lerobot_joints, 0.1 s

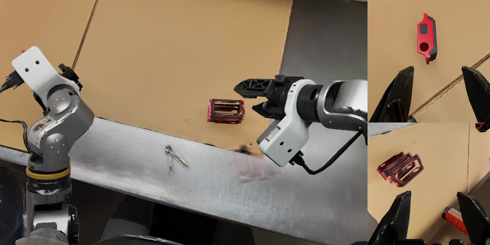R joints -62 -62 48 8 -3 -48 55, 292 -60 161, 15 65 -74, 23 71 67, 49. L joints -14 19 16 -18 -61 48 72, 295 300 48, 49 58 -65, 78 -62 4, 48. Camera 103 4 721, 23 5 -97, 21 -98 0
{"right_j1.pos": -61.7, "right_j2.pos": -61.9, "right_j3.pos": 47.6, "right_j4.pos": 7.6, "right_j5.pos": -2.9, "right_j6.pos": -47.7, "right_j7.pos": 54.8, "right_grip.pos": 60, "left_j1.pos": -13.5, "left_j2.pos": 19.4, "left_j3.pos": 16.4, "left_j4.pos": -17.9, "left_j5.pos": -61.2, "left_j6.pos": 47.9, "left_j7.pos": 72.5, "left_grip.pos": 59}

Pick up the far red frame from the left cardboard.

{"right_j1.pos": -61.3, "right_j2.pos": -62.0, "right_j3.pos": 47.2, "right_j4.pos": 9.9, "right_j5.pos": -3.1, "right_j6.pos": -51.4, "right_j7.pos": 53.9, "right_grip.pos": 61, "left_j1.pos": -14.7, "left_j2.pos": 19.1, "left_j3.pos": 16.2, "left_j4.pos": -16.6, "left_j5.pos": -59.5, "left_j6.pos": 48.6, "left_j7.pos": 73.7, "left_grip.pos": 58}
